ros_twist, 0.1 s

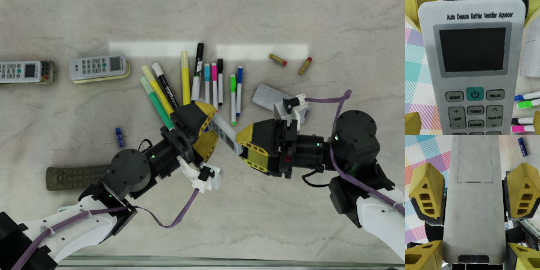R 268 -64 165, 13 98 -15, -32 -10 -94, 44. L 313 -9 142, 61 -78 -14, -31 -8 -95, 81. Camera 151 -1 847, 20 1 -98, 0 -100 -1

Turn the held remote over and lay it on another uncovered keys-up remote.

right_twist: {linear: {x: 0.000, y: 0.000, z: 0.000}, angular: {x: 0.00, y: 0.00, z: 0.00}}
right_gripper: {position: 0.034}
left_twist: {linear: {x: 0.000, y: 0.000, z: -0.005}, angular: {x: 0.00, y: 0.00, z: 0.00}}
left_gripper: {position: 0.081}
